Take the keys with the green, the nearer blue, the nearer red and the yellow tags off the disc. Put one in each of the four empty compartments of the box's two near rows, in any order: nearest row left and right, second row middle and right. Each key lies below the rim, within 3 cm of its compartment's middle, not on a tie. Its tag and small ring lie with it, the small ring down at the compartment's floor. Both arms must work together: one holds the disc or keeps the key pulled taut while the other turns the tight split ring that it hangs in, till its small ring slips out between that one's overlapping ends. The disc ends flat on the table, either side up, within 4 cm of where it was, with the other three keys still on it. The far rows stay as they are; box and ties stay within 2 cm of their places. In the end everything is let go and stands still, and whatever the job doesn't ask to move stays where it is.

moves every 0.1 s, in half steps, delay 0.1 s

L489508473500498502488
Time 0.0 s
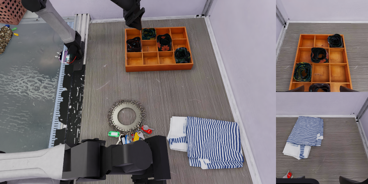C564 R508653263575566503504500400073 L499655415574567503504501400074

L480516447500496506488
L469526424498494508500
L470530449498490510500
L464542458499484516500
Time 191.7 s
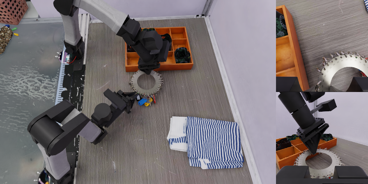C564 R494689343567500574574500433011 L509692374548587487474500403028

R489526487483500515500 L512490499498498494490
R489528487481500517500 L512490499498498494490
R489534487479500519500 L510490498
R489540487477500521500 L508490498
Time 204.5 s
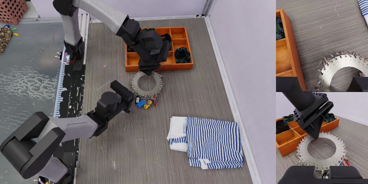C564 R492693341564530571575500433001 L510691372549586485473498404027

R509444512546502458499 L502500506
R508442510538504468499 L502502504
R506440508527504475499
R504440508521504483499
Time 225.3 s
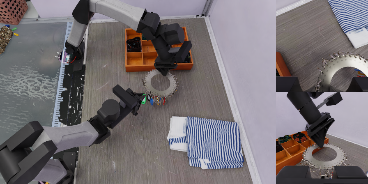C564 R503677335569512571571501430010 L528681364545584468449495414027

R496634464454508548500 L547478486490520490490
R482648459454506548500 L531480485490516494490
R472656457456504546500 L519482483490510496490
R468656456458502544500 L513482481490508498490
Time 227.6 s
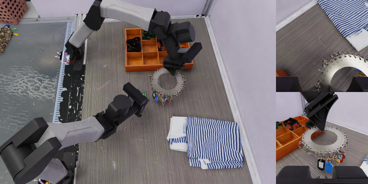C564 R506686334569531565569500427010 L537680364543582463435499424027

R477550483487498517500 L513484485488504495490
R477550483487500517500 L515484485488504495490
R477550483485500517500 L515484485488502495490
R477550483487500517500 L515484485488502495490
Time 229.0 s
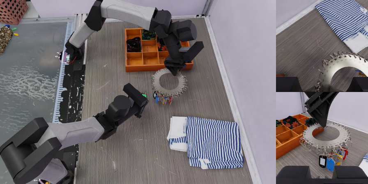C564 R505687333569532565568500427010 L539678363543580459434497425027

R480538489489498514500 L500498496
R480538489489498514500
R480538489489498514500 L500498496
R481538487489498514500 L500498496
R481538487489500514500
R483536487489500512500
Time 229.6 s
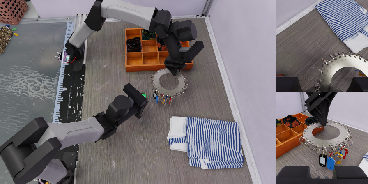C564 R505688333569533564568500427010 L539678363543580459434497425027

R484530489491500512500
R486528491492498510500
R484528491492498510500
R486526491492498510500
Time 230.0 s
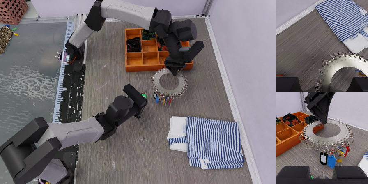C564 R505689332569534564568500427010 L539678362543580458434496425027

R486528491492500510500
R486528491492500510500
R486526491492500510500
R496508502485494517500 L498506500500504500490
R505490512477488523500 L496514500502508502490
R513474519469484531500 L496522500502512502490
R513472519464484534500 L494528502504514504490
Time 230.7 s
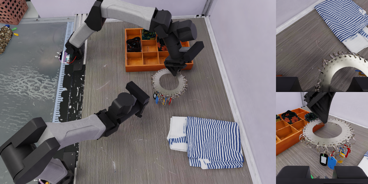C564 R507686334566540564570500428010 L539678362542580457434496425027

R496508506456488544500 L494530504504516504490
R476548491447492554500 L492530506506518504490
R465566482443494557500 L490528508506518504490
R461562478443496557500 L490526510506518504490
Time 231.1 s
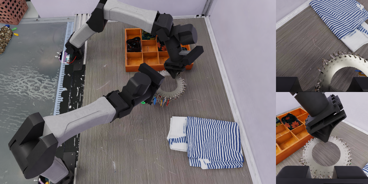C564 R514677339559554560573498431010 L539683361538581456429495430027

R463546478445496554500 L490524510504518504490
R463534478450498550500 L490524510504516504490
R461528476458498540500 L490518508504514504490
R457528476456498542500 L490512508504510502490
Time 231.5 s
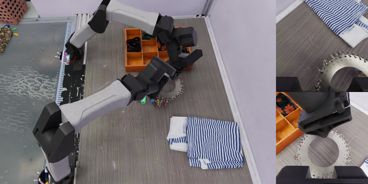C564 R515680340545575548573499432010 L538686362534582454425494434027

R459524478454498544500 L492508506504508502490
R467518484452498546500 L492504506502506502490
R463518480450498546500 L492504506
R451518470458498538500 L492504506
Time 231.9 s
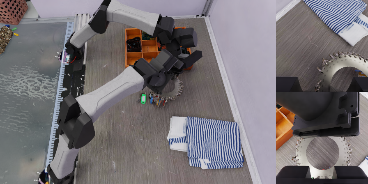C564 R517680343534587536573500432010 L538687362533582454423495436027

R444520459467498530500 L492504508
R440516455473498525500 L492504508
R457508470481498517500 L494504508
R473502485488498509500 L494504506
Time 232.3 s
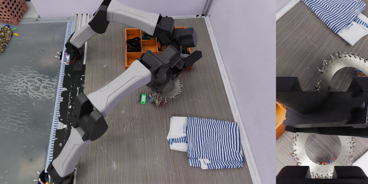C564 R514682340523594525573500432010 L538687362532582453423494437027

R478504491492498508500 L494504506
R480506493492498508500 L494504506
R480508495494498508500 L494504506
R482506495494498506500 L494504506
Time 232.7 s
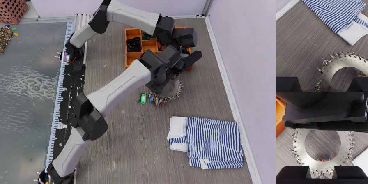C564 R513681339522595524573500432010 L537687362532582453423494437027

R482506495494498506500 L494504506
R482508495494498506500 L494504506
R482506495494498506500 L494504506
R482506495494498506500 L496504504
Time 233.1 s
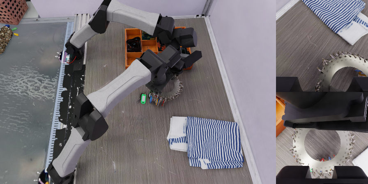C564 R513681339522595523573500432010 L537687362532582453422495437027

R482506495494498506500 L496504504
R482506495494498506500 L496502502
R482506495494498506500 L496502500
R484506495494498506500 L496502500
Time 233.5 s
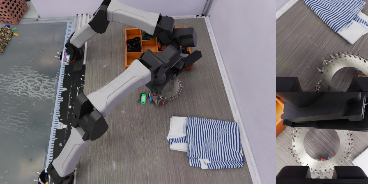C564 R513681339522595523573500432010 L537687363532583453422494437027

R486506495494498506500
R492504498
hold
hold
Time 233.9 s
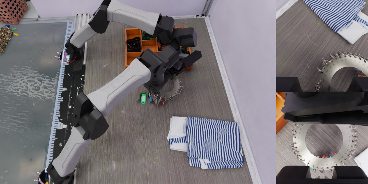C564 R511682338519596521574500433010 L537687363532583453422494437027

hold
hold
hold
hold
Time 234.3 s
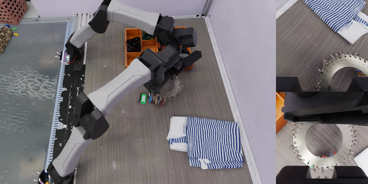C564 R511682338519596521574500433010 L537687363531583453422494437027

hold
hold
hold
hold
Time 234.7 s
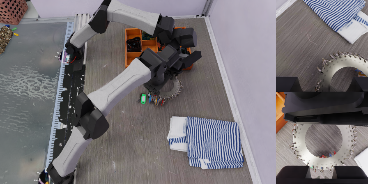C564 R511682338519596520574500433010 L537687363531583454422494437027

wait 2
R508498506513500489500
R513494513525500479500
R519490519527500475500
R536462536531500471500
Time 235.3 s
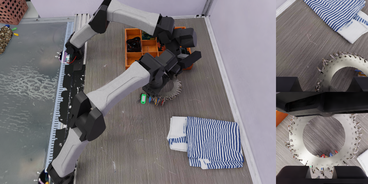C564 R509687337518596520574500433010 L537687363531583454422494437027

R550450548529500471500
R540460540523500479500
R527470527517500487500
R525474525517500487500
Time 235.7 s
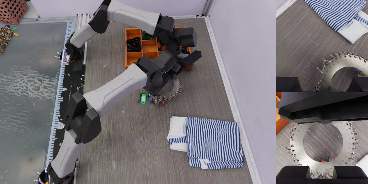C564 R512686339525593526574499433010 L537687363531583454422494437027

R525478523515500487500
R523482523515500487500
R521484519512500491500
R517484515510500492500
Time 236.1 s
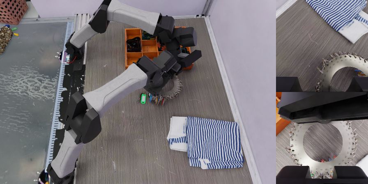C564 R512686340526593527574499433010 L537687364532583454423494437027

R514484511506500494500
R510484508504500496500
R508484506502500500500
R504484502500500502500
R502488500
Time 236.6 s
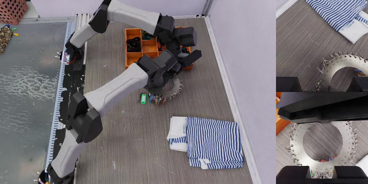C564 R512686340524594525574499433010 L537687364532583454423494437027

R500492498500500500500
R496500494
R496504494
R496504496
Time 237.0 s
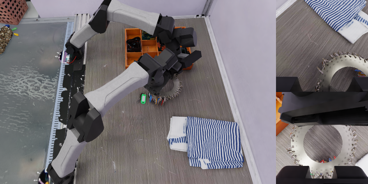C564 R513685340524594525574499433010 L537687363531583454422494437027

R496504496
R496502496 L502498502
R498502496 L502498502
R498500496 L502496502
R498500496 L502496502
R498500496 L502498502
R498500496 L502496502
R498500496 L502498502
R498500496 L502496502
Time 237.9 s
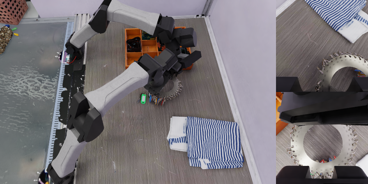C564 R512686340524594525574499433010 L537688363531583454422494437027

R496498496 L502496502
R496494498 L504496502
R496492498 L504496502
R498492498 L504496502
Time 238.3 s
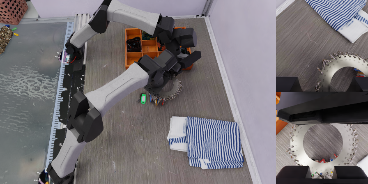C564 R512687340524594525574499433010 L537688363531583454422494437027

R498492498 L504496502
R498492498 L504496502
R498492498 L504496502
R498492498 L504496502
R498492498 L504496502
R498492498 L504496500
R498492498 L502496500
R498492498 L502496500
R496492498 L502496500
R498492498 L502496500
R498492498 L502496498
R498492498 L502496498
R498492500 L502496498
R498494498502500500489 L502496500
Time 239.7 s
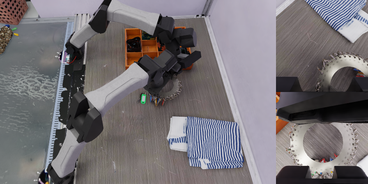C564 R512687340523594525574499433010 L537688363531583454422494437027

R498494496502500500489 L502496500
R500494496 L502496500
R500492500 L502496498
R500492500 L502496500
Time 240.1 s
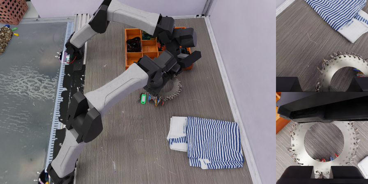C564 R511687340523594525575500433003 L537688363531583454422494437027

R500492498 L502496500
R500492498 L502496500
R500492498 L502496498
R500492498 L502496498
R500492498 L502496498
R500492498 L502496500
R500492500 L502496500
R500494498 L502496500
R500494500 L502496500
R502494500 L502496500
R502494500 L504496502
R502494500 L504496502
R502494500 L504496500
R502494500 L502496500
R502494500 L502496500
R502494500 L504496500
R502494500 L504496500
R502494500 L504496500
R502496500 L504498502
R502496500 L504498502
R502496500
R502496500
R502496500
R502496500
R502496500500502498514
R502496500500502498506
R500496500500502498505
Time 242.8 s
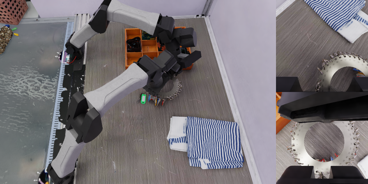C564 R511687339523594526575500434009 L537687363531583453422494437027

R500498500500500500494
hold
hold
hold
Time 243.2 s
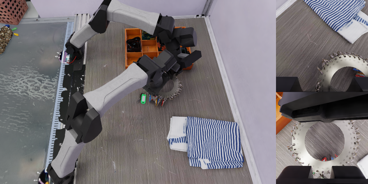C564 R511686339523594526575500434006 L537687363531583453422494437027

hold
R500502500
R498502498
R498504496
R496506494
R496508492
R500510492
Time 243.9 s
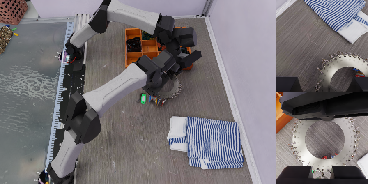C564 R510686339523594525575500434006 L537687363531583453422494437027

R506510494
R510508494
R514508495
R512508495
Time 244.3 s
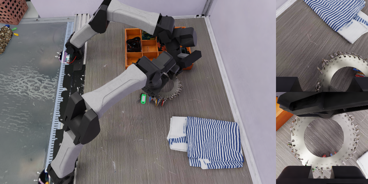C564 R510686337522594525575500434006 L537687363531583453422494437027

R512508495
R512510497
R514510501
R514510505
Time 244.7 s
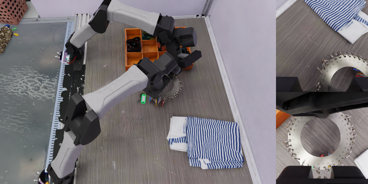C564 R511686336523594525575499433006 L537687363531583454422494437027

R514508509
R516508511
R514512509
R508522504
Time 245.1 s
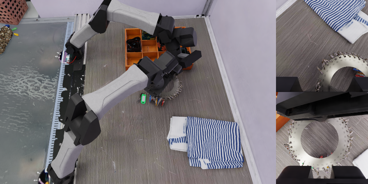C564 R513684337525593526575499433006 L537687363531583454422494437027

R504530502
R504530500
R502530500
R502530500
R502530500
R504532500
R504532500
R502530500
R502526500
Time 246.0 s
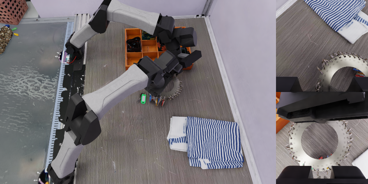C564 R513684337525593527575499433006 L537687363531583454422494437027

R502524500
R504524500
R504524500
R502522500
R502516500
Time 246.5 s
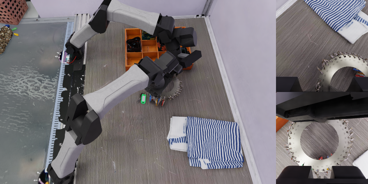C564 R513685337524593526575499433006 L537687363531583454422494437027

R502514502
R502514502
R502514502
R502514500
R504514500
R502514502
R502514502
R502514500
R502514502
R504510498500500500506
R506508496502498500506
R508504494502496498500
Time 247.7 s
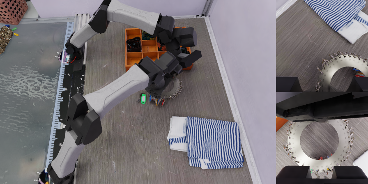C564 R513685337524594526575499433011 L537687363531583454422494437027

R508502494504494498500
R506498494504494498500
R504494494506492498500
R504492498506494496500
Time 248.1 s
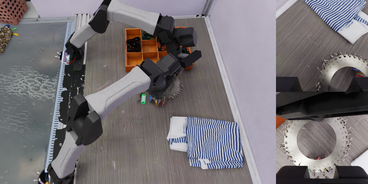C564 R515686336524594526576499435012 L537687363531583454422494437027

R504492502506494496500
R506492506506496496500
R506490510506496496500
R508494510506498496500
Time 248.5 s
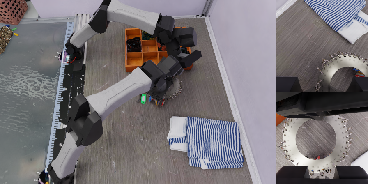C564 R515687335523594527577499437012 L537687363531583454422494437027

R508496510506498496500
R508496510506500496500
R508496510504500496500
R506498508
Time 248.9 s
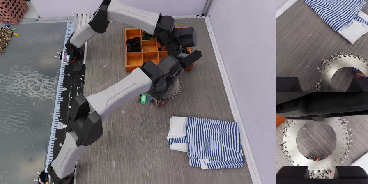C564 R515687336523593528578499437012 L537687363531583454422494437027

R506498506
R506496506
R506498506
R506498508
R506496508
R506498508
R506496506
R506496508
R506496508
R506498506
R506498506
R506498506
R506496508
R506498506
R504498506
R504498506
R504498506
R502498506
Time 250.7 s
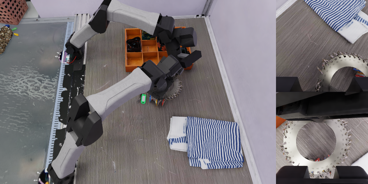C564 R516687336524593528578499437012 L537687363531583454422494437027

R502498506
R502498504
R502498504
R502498506
R498500504502500498487
R494500504502500498487
R494498508504500498500 L498502500
R491492512504500496500 L496506500502500502490
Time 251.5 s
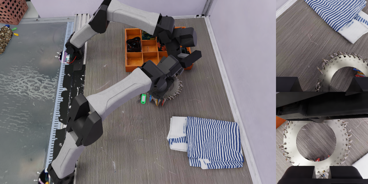C564 R516687336524593528578499437001 L537687363531583454422494437027

R499484518513498489500 L496506500
R507474524521498481500 L496506502502500502490
R513466525529498473499 L496508504504500504490
R517458529538496468499 L494510504
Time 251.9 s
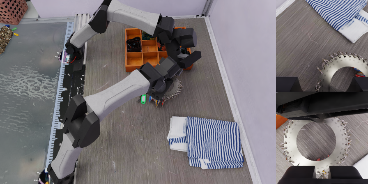C564 R515688336527591531578499437001 L537688364531583454423494437027

R517454529542496466499 L496510504
R519452531546494464499 L496510504
R521454531548494462499 L498508504
R521456531548496462499 L498508504
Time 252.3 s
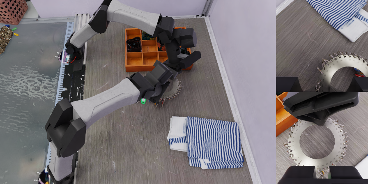C564 R515687336537582543578498437001 L537688364531584455423494437027

R519454531548496460499 L498508502
R519454531548496462499 L498508502
R519452529548496462499 L498508502
R517450529550496462499 L498508502
